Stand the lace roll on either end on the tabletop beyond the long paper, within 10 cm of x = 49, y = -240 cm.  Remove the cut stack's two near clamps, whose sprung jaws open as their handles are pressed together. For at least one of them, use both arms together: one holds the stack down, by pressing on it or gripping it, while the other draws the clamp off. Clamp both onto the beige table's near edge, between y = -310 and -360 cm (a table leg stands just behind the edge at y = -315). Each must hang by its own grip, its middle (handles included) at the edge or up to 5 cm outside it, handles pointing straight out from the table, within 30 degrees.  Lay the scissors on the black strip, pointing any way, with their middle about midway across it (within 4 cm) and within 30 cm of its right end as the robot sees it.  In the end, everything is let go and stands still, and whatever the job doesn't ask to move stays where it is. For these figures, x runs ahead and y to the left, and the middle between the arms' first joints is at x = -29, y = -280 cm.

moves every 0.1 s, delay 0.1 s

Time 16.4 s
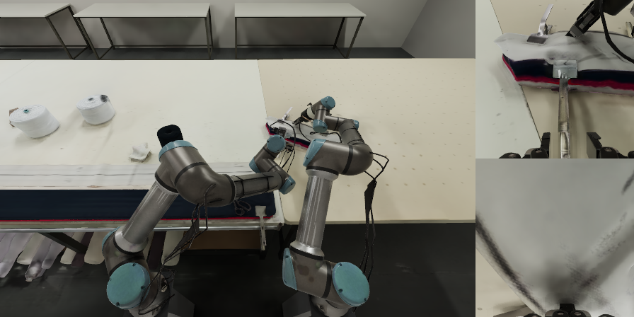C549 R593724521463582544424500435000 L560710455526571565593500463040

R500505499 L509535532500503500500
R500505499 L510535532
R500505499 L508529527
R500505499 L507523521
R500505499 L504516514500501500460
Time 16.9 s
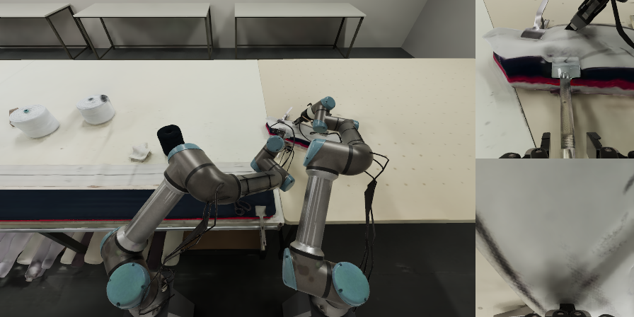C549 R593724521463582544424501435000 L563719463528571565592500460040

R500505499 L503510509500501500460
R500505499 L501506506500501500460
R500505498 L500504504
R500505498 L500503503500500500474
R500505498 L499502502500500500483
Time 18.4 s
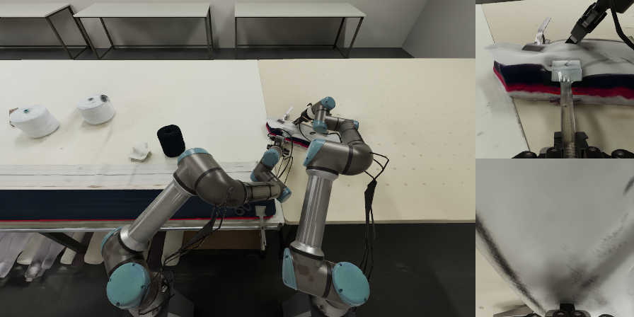C549 R593724522463582545424501435000 L564724465534555576592499460017

R499505498 L498510497
R499505498 L498509498
R499505498 L498508498
R499505498 L498508498
R499505498 L498508498
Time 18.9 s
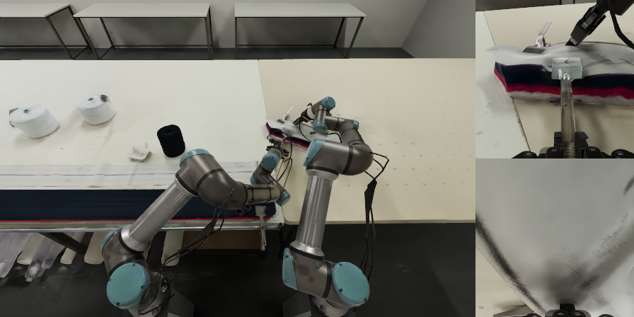C549 R593724522463582545424501435000 L564725465534552578592499460017

R499505498 L499508498
R499505498 L499507497
R499505498 L498507495
R499505498 L498507491499498502490
R499505498 L498506487499497502490
R499505498 L498505483499496501490
R499505498 L498504480499496501490
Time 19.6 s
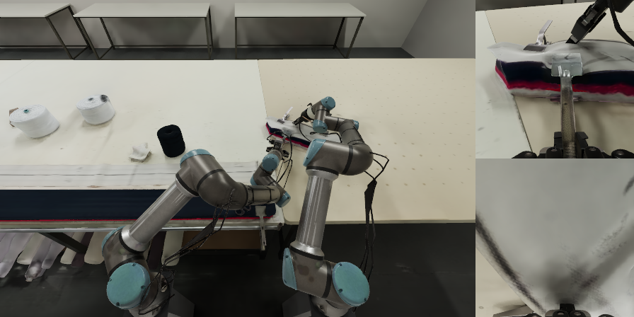C549 R593724522463582544424501435000 L563726463533552579592499462017

R500505498 L498504479499496501490
R500505498 L498504479499496501490
R499505498 L498504479499496501490
R499505498 L497505475499495501490
R499505498 L498505476499496501490
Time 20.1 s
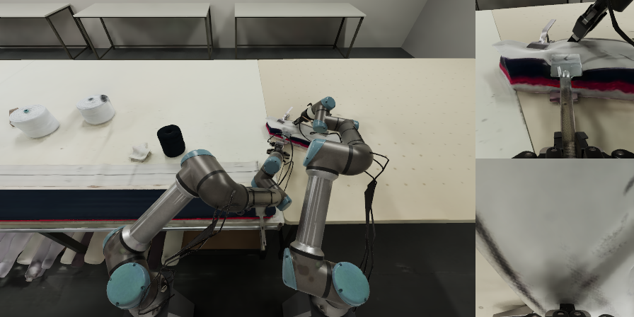C549 R593724521463582544424501435000 L563726459530552580594499465017

R500505498 L498505480500497501490
R500505498 L499505484
R500505498 L499505486500498501490
R499505498 L499505488
R499505498 L499505488
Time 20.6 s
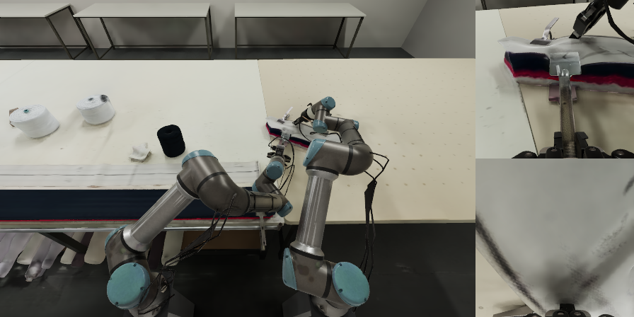C549 R593724521463582544424501435000 L563726454527552581595500468017

R499505498 L499505489499498501490
R500505498 L499504489
R500505498 L499504491
R500505498 L499504492
R499505498 L499504493
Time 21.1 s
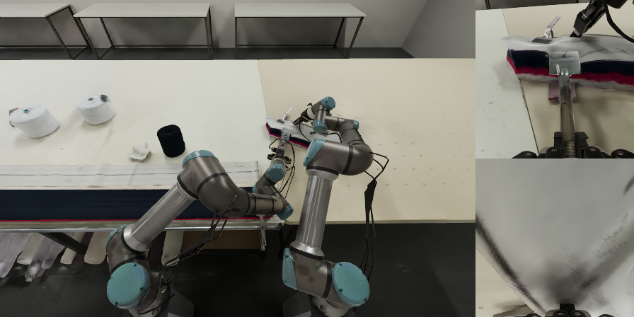C549 R593724521463582544424501435000 L563726451526552581595500470017

R499505498 L499504493
R499505498 L500504493499499500490
R499505498 L500504493
R500505498 L500504493
R500505498 L500504493
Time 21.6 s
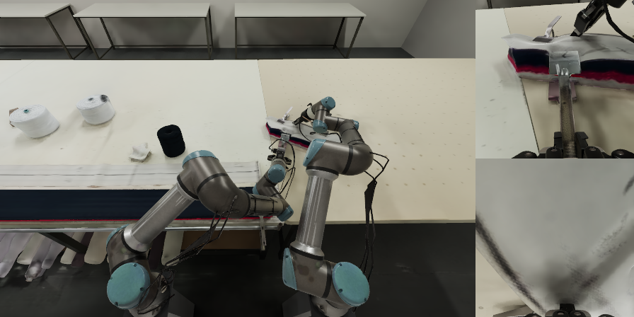C549 R593724521463582544424501435000 L562726450525552582596499471017

R499505498 L499504494
R499505498 L499504494
R499505498 L499504494
R499505498 L499504494499499501490
R500505498 L499504494
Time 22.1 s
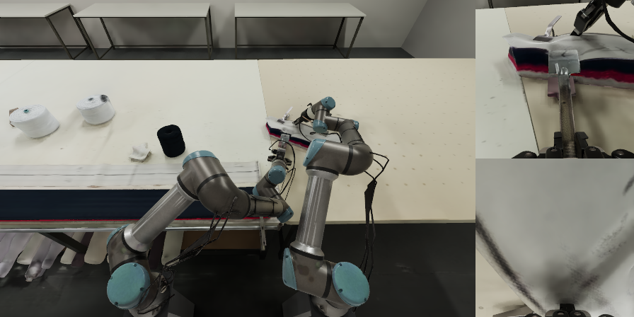C549 R593724521463582544424501435000 L562726449525552582596499472017

R500505498 L499504494
R500505498 L499504494
R499505498 L499504495
R499505498 L500504496
R499505498 L500504497
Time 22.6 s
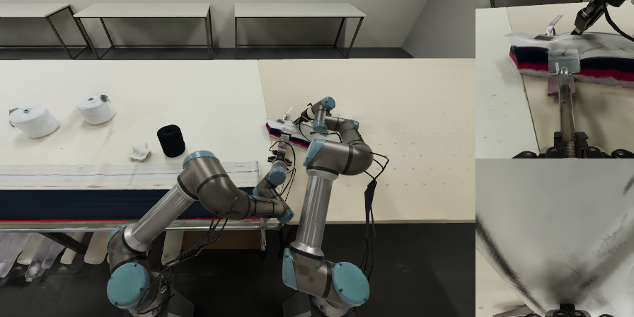C549 R593724521463582544424501435000 L562727447524552582596499473017

R499505498 L500503498
R499505498 L500503498
R500505498 L500503498
R500505498 L500503498
R500505498 L500504498
R499505498 L500504498
R499505498 L500504498
R499505498 L500504498
R499505498 L499504498
R499505498 L499504498
R501497497 L499501497496500502490
R502489497 L499497497492501504490
R512471493 L498490495482502506490
R522453490 L497483495475503509490
R530442486499501500500 L496477494468503510490
R534437483499502500500 L495473492464503511490
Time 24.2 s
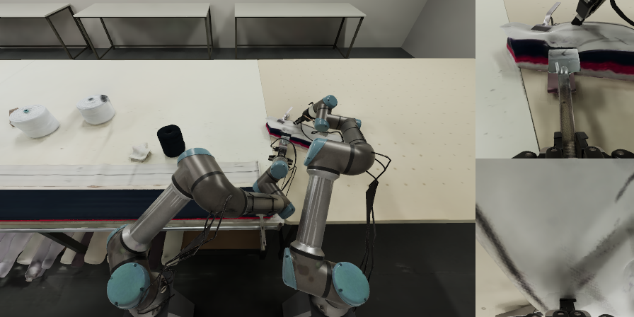C549 R595721520463582543424499435000 L563725446522563574596500471017

R531447478497506500514 L496473490465503507490
R527456475495510499507 L498473488466503503490
R521469471493514499514 L502478485471503494490
R516478468491517498514 L507483483475502486490
R511485467490519498510 L511487481480501477490
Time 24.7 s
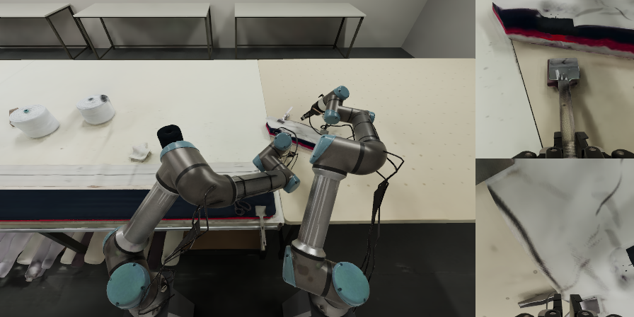C549 R604707513466584542419497441010 L563718443521586547595494468017

R508490466489520498513 L515491480483500471490
R506493467489520498515 L517494479485500466490
R503495467489520498514 L518495478487499464490
R503496467489521498515 L518496478487499463490
R502496467488521498513 L518497478488499463490
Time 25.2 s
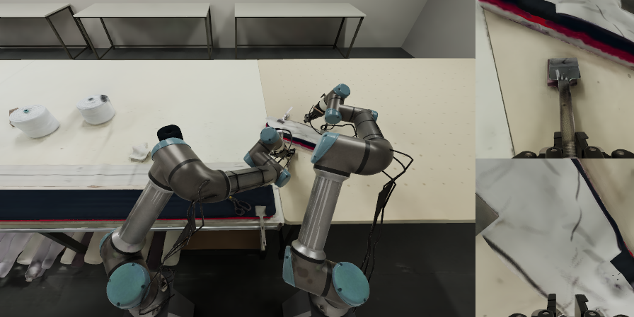C549 R607705503476589538409493460024 L567717437546583532588461472017

R502497467488521498515 L515502480488499465490
R502497467488521498514 L513507481489499467490
R502497467489521498515 L509512485490500470490
R502497467489521498514 L507516487491500472490
R502497467489521499515 L504516491493500477490
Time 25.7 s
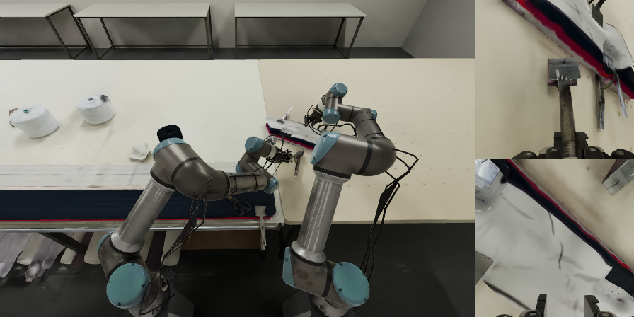C549 R608705493486594530402491482041 L573717432573564524568430479017

R502497467489520499514 L502515493494500482490
R502497466488520499515 L500512496496500488490
R502497466488520498513 L498508498498500493490
R501497466489520498515 L495510500499500496519
R500497466489520498514 L493512501499500498519
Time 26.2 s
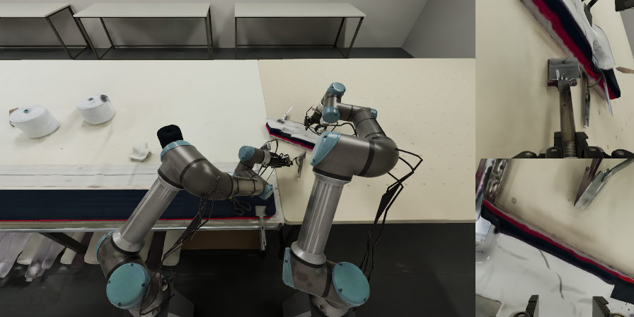C549 R609706483492598521400491505059 L574721430583551521554418483017

R498498466489519498515 L490515502499500499519
R497499466490519498514 L489517503499500500519
R494500465490518498515 L485511502500500500511
R492501465491517498514 L482504500
R489502464491515499512 L472493496
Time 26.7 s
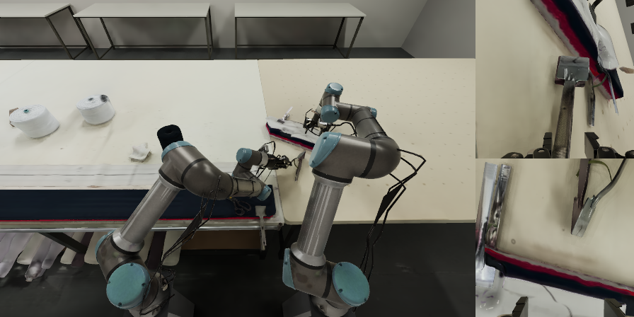C549 R609706472498600509404495527077 L571725430584550520553417484036

R486503463492514499511 L463484494
R482504462493512499506 L453472499504500504500
R478506462494510499500 L446467505507501509500
R473508461496508499500 L439462520513502517500
R468510460497506499500 L433459534518502525500
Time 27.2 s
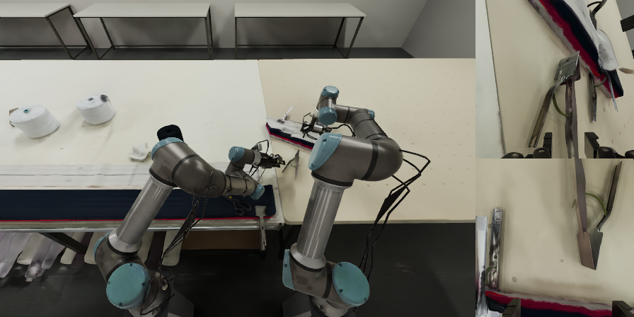C549 R605708462499600502408499539088 L560720430582552521556419482036

R463512460498504499500 L429456545523503531500
R459513459 L426454551526504536500
R457515458 L425452555528504538500
R455515458 L424451557528504539500
R457518460 L424450557529504539500
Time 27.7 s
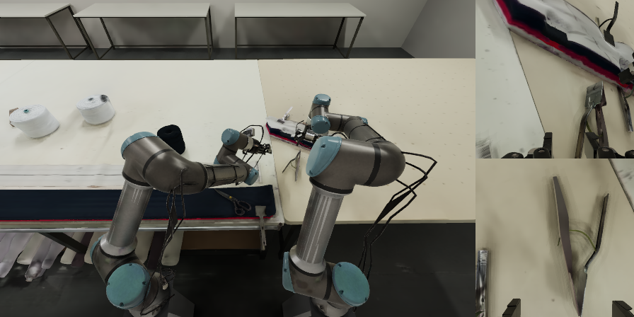C549 R594713450500600499410500543088 L540708443563569534577447464036

R459521462 L425450557528504539500
R467527470 L435456549524504534500
R475534477 L446462541520503529500
R484533485 L462473528514502520500
R490530492 L476482517509501512500
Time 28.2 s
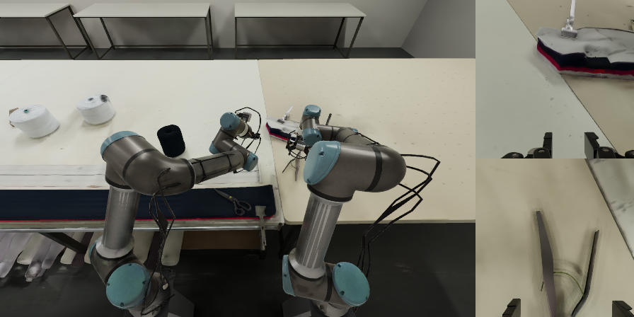C549 R583721439500600499410500543088 L520695458537577552587490452036

R494522496 L486489510505501506500
R497514498 L493493505502500503500
R498507499 L496496503
R499503500 L497497501
L498498501
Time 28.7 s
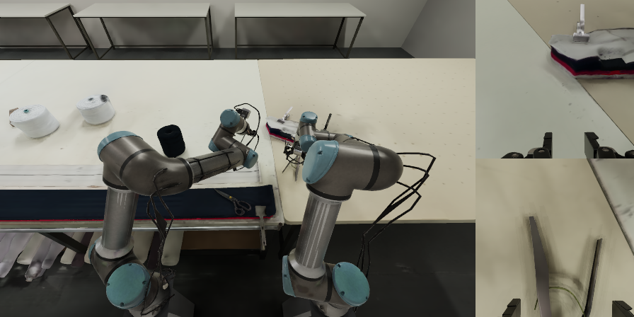C549 R581727438500600499410500543088 L515692461532577556587500451036

L499498500
hold
hold
hold
hold
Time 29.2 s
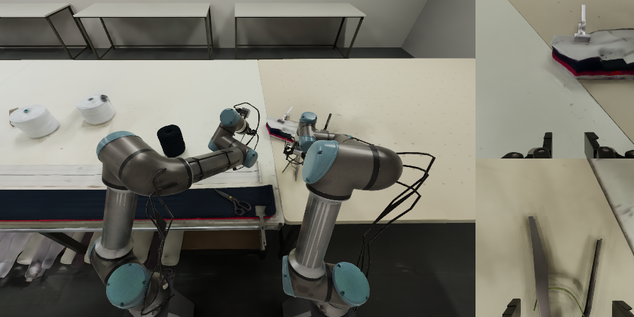C549 R581728438500600500410500543088 L515691462531577556587500451036

hold
R498502496
R495504491500501500500
R491511484500502500500
R488517478
R489523479
R491527482
R493526485
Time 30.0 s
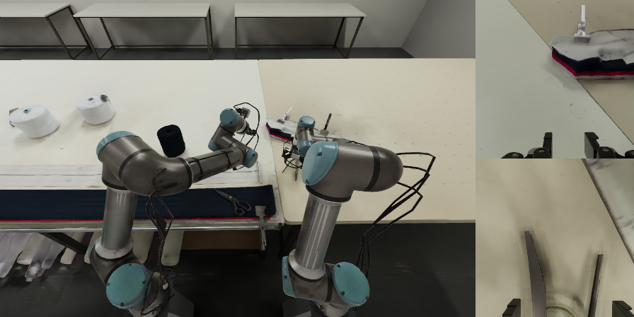C549 R579731433500600499410500544088 L515691462531577556587500451036

R494524487
R492519485
R491513483
R491508483
R492504485
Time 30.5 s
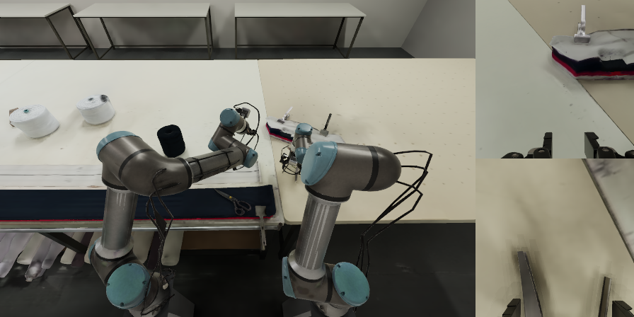C549 R576738429500600500411500545088 L515691462531577556587500451036

R495501489501501500460
R497499493501501500460
R498498496501501500460
R499497498
R500497498499500500460
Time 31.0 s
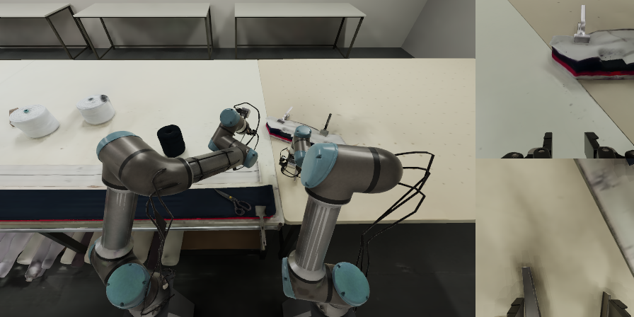C549 R575738426500600501411500545080 L515691461531577556587500451036

R501497497499500500460
R501496498499500500460
R501495498499500500460
R501494499500500500460
R501493500500500500460
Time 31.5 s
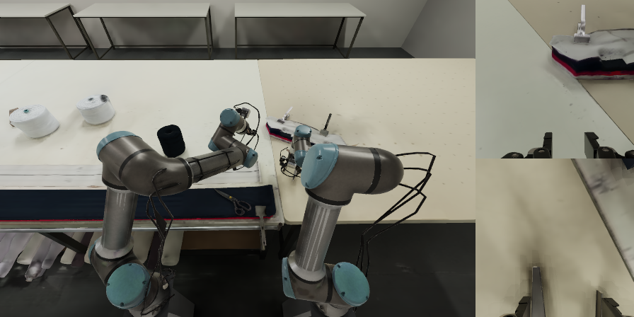C549 R575737425500600500411500545070 L515691461531577556587500451036

R501487500500500500460
R501481500500500500460
R501466500500500500460
R501453501500500500460
R501451501500500500460
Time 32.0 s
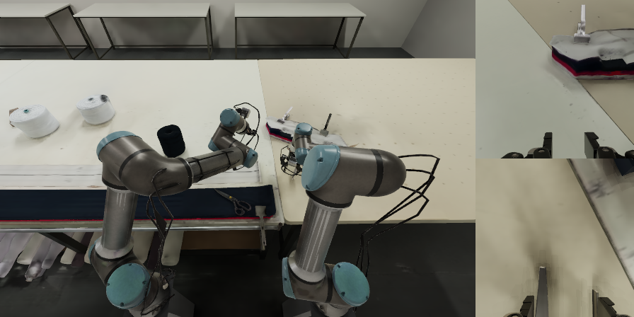C549 R575732425500600500411500545065 L515691461531577556587500451036

R501454501
R501467500
R501478500
R501488500
R501493500
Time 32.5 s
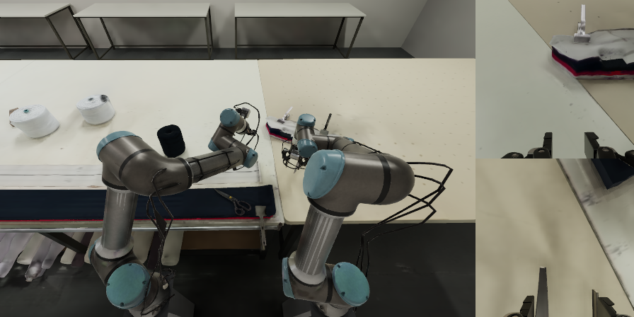C549 R575721425500600500411500545064 L515691461531577556587500451036

R501496500
R501497500
hold
hold
hold
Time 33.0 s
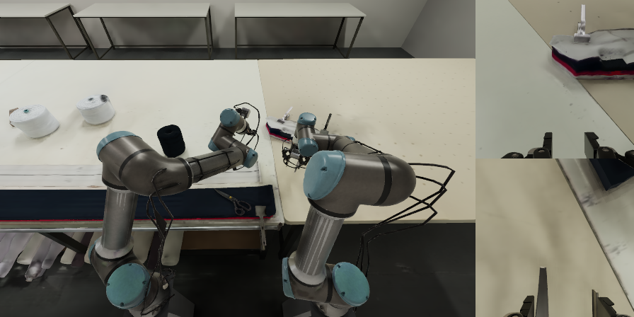C549 R575720425500600500411500545064 L515691461531577556587500451036

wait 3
R505500491501499503490
R511499482502497507490
R525497460503494514490
R536495442505491520490
R546493427506489525490
R552492417507488528490
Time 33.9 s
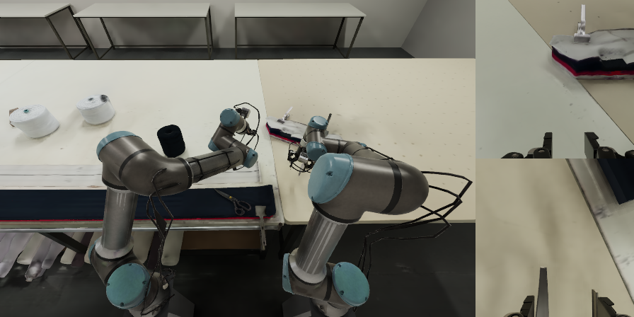C549 R581719417490600501409491541064 L515691461531577556587500451036

R554492411508488530490
R555491409508487531490
R555491408509487531490
R555490408509487532490
R556489408509487532490
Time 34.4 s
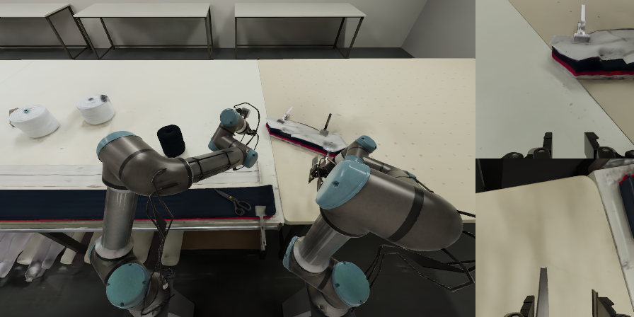C549 R598716391460592504412461528064 L515691461531577556587500451036

R556489407509488532490
R555489407509488532490
R554489407509488533490
R551492407508489533490
R547495407508489534490
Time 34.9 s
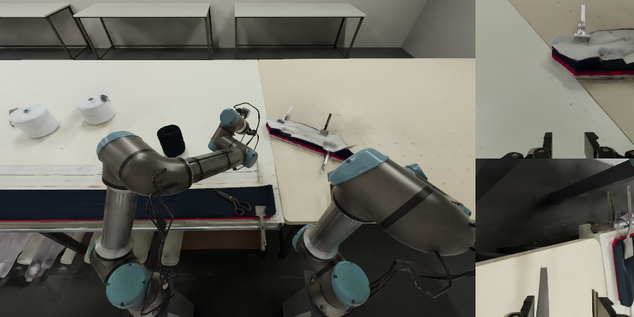C549 R616713363432573503427432512064 L515691461531577556587500451036

R540500407507491535490
R534505407507493536490
R526513407505495537490
R519519407504496538490
R511525408503498539490
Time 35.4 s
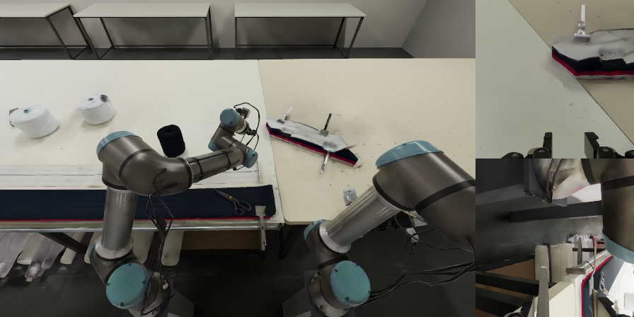C549 R628714335410544500456410502064 L515691461531577556587500451036

R506530410502499539490
R502537421502500535490
R500542431501500531490
R499550450501500523490
R499556467501500517490
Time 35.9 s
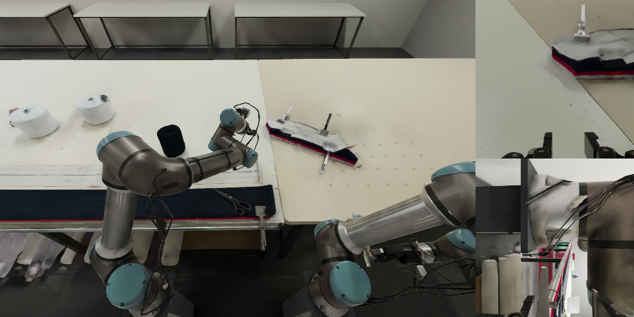C549 R631724310400508499492400501064 L515691461531577556587500451036

R499552481501500510490
R498547491501500506490
R498533496
R499521499
R499511500
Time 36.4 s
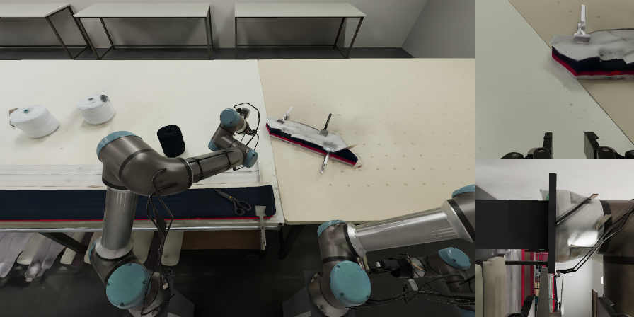C549 R631738304400497499503400500064 L515691461531577556587500451036

R499506500
R499503500
hold
hold
hold
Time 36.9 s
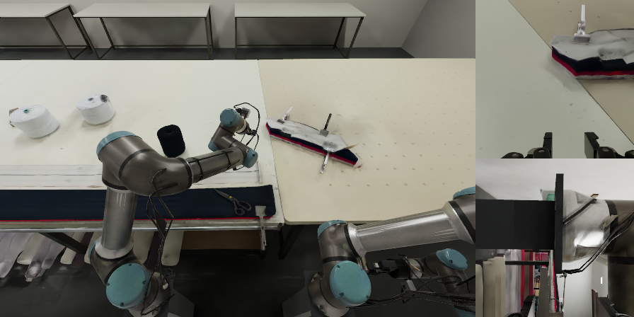C549 R631740304400497499503400500064 L515691461531577556587500451036

R500500504
R500499508
R500499519
R500499530
R500499539
R500499546
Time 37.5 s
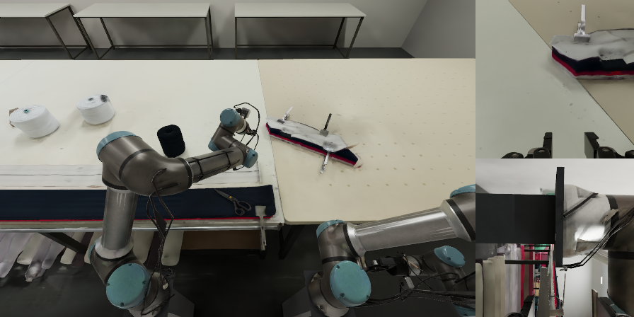C549 R631740307400497499503400500064 L515691461531577556587500451036

R500499549
R500499552
R500499552
R500499552
R500499545
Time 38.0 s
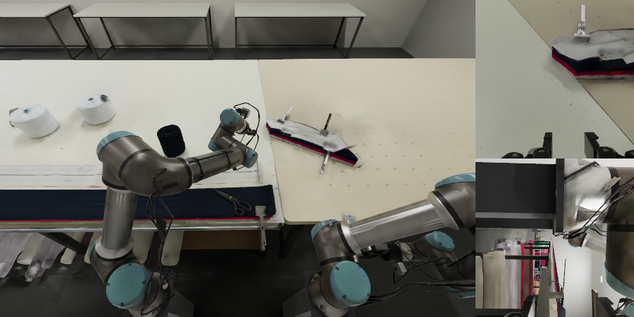C549 R631740322400497499503400500064 L515691461531577556587500451036

R499499538
R499499526
R499499517
R500499509
R500499505
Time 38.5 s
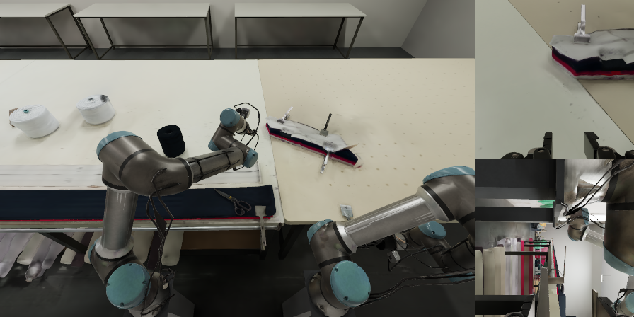C549 R630740332400497499503400500064 L515691461531577556587500451036

R500499502
hold
hold
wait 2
R500499500499500500524
R500498500500500500524
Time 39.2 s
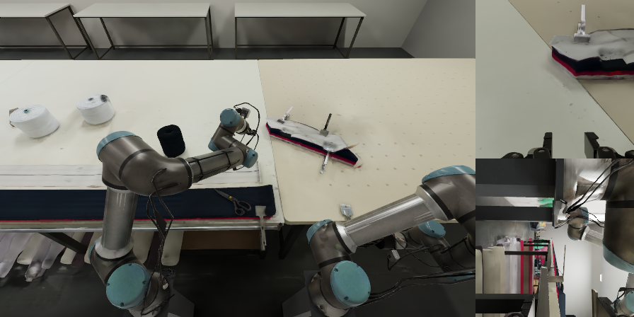C549 R630740333400496499504400500064 L515691461531577556587500451036

R500498500500500500524
R501498500500500499524
R500498500500500499521
R500498500
R506499500
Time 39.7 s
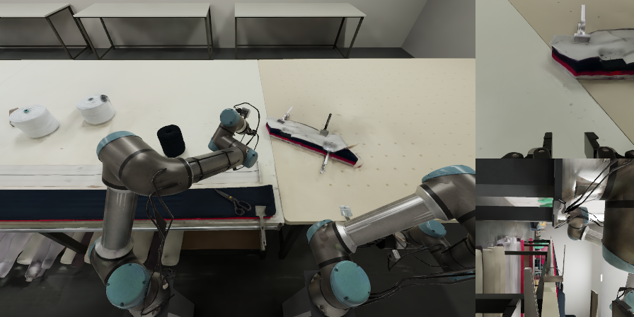C549 R630740333400497499503400500087 L515691461531577556587500451036

R513500500
R526496500
R536493500
R538476500
R536459500
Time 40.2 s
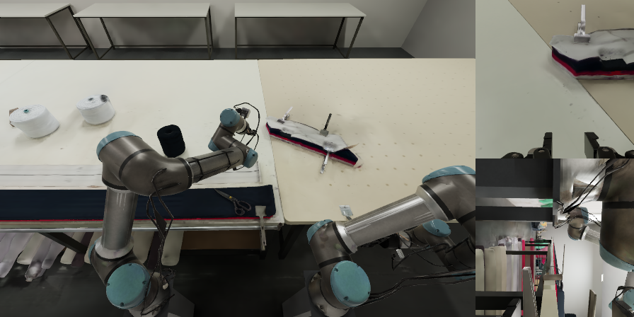C549 R636738333400497499503400500087 L515691461531577556587500451036

R527445504500501498500
R519434509500503495500
R508438521501507488500
R500444531502510483500
R492456544504514476491 L505502500501501499500
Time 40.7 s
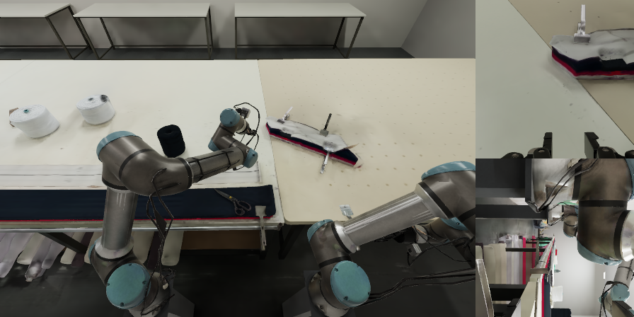C549 R643723335400501502499400499087 L515691461531577556587500451036

R485466554505517471491 L511503501501502499500
R481475562505520466487 L531509501502506498494
R479480567506521464487 L549515501503509497494
R478483570506522462489 L567519502504512496489
R478485571506523461491 L579523502505513496489
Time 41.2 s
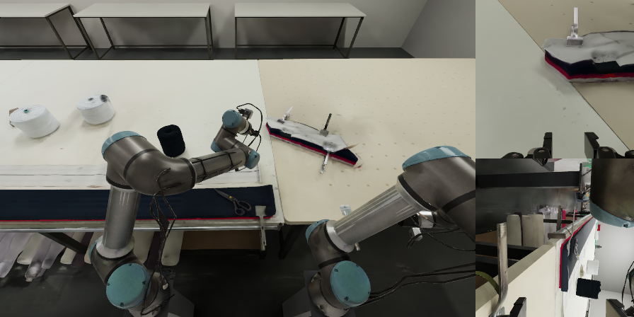C549 R639713352407531520468405498077 L521693462535575556585499448033

R478485572506523461490 L586525502505514495489
R478485572507523461490 L590526501506515495490
R478485572507523461490 L592526501506516495489
R477484572507523461491 L593526501506516495490
R477483572507523461489 L593527501506516495489
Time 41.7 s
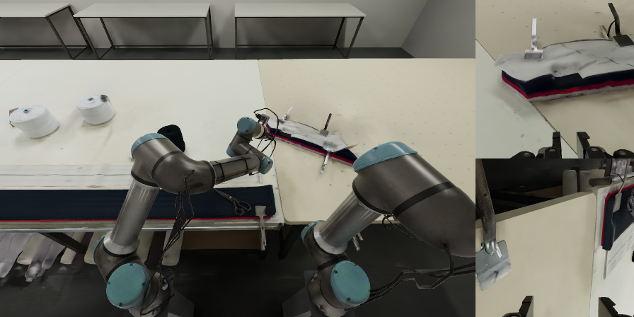C549 R632708376438565544430429506065 L549700463548570554576498435019

R477482572508523461490 L593527501506516495490
R477481572508523462490 L592527501506515495489
R476480572508523462490 L592528501505515495490
R476479572508523461490 L585530503505514495490
R476478573509524461491 L579533505504513496491
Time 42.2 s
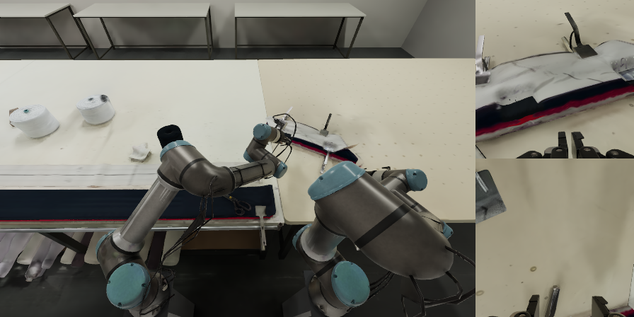C549 R626705397479579557410461521052 L577708464560563549564499423004

R477481573509524461489 L565539508503510497495
R479484573510523463491 L554544511502507498500
R485496567509519470494 L542549514502505499500
R492507561508515476494 L533552516501503499500
R498516548505510485500 L524547515
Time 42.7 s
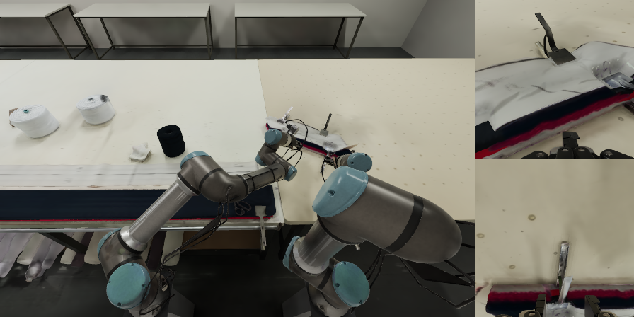C549 R620702416519576562408492538041 L593718467565560546558500418000

R503522537503506491500 L518541513
R503519524502504495500 L511529508
R503513515501502497500 L506519505
R502508508 L503511503
R502504504 L501507501
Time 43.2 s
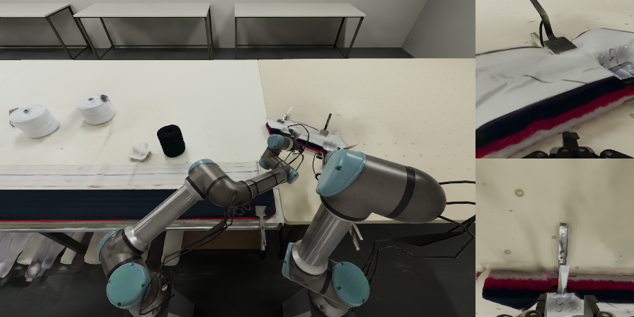C549 R620707426531571563410500544040 L598729470566560545557500418000

R501502502 L500504501
L500503500
hold
hold
hold
